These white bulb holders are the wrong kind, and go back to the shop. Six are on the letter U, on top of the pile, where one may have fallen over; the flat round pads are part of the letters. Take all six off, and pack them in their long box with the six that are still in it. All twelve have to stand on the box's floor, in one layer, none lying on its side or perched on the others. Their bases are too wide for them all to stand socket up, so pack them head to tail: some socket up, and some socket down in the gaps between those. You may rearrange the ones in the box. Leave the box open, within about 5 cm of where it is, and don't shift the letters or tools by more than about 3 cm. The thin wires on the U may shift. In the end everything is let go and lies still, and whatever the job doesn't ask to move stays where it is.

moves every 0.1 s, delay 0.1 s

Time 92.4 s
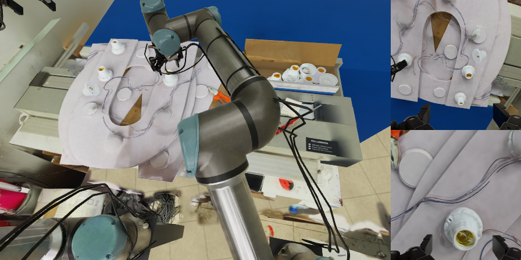C562 R455662414496600508413500451080 L387569384497591542400500494088

R496514500499500500492
R497513500499500500494
R497512500499500500495
R497509500500500500495
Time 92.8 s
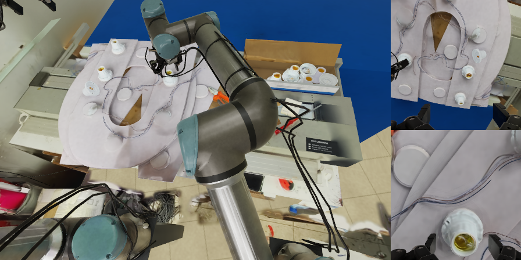C562 R454665414496600507413500451074 L387569384497591542400500494088

R497506500500500500460
R498502500500500500460
R499502499500500500460
R500501499500500500460
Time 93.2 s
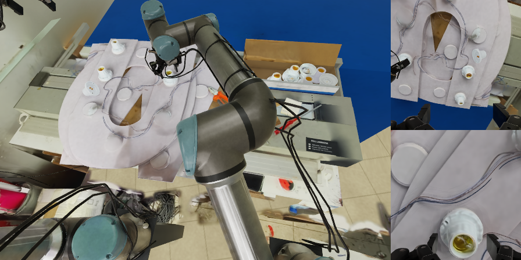C562 R454667414496600507413500451063 L387569384497591542400500494088

R500500499500500500460
R500500499500500500460
R500497499500500500460
R500497499500500500460
